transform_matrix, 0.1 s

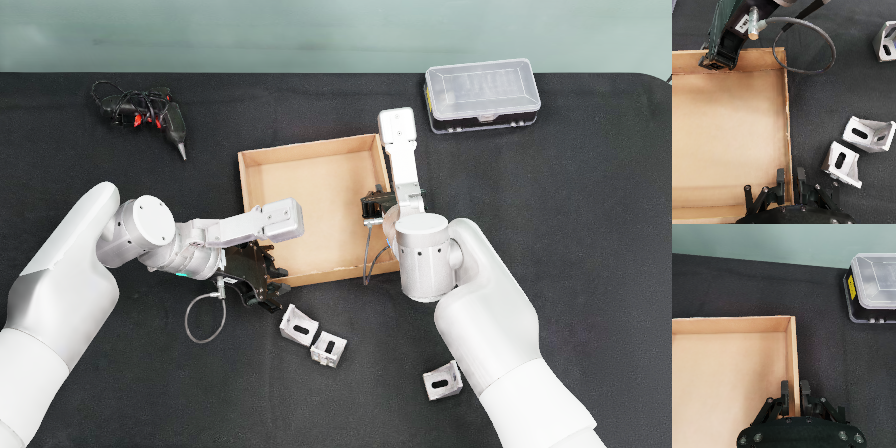R 656 -82 33, 71 10 -70, 15 -99 0, 14. L 525 67 31, 10 -61 -79, -99 -15 0, 14. Camera 99 -6 1088, 43 0 -90, -1 -100 0
right matrix: 0.691 0.146 0.707 0.656 0.102 -0.989 0.105 -0.082 0.715 0.000 -0.699 0.033; gripper: 0.014
left matrix: 0.120 -0.988 0.097 0.525 -0.780 -0.155 -0.606 0.067 0.614 -0.003 -0.790 0.031; gripper: 0.014

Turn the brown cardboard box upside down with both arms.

right matrix: 0.691 0.145 0.708 0.658 0.101 -0.989 0.103 -0.083 0.715 0.000 -0.699 0.034; gripper: 0.007
left matrix: 0.121 -0.988 0.097 0.523 -0.781 -0.155 -0.606 0.066 0.613 -0.003 -0.790 0.029; gripper: 0.008
